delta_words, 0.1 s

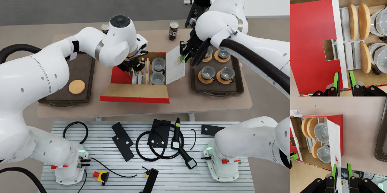R 179 739 541, -35 93 -9, 94 35 -4, 25. L -73 794 499, 5 100 0, 100 -5 -4, 24. Camera 959, -1 91 42, 100 1 0

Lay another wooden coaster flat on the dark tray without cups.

R right 0 close 1 L right 24 away 1 tipleft 1 close 1
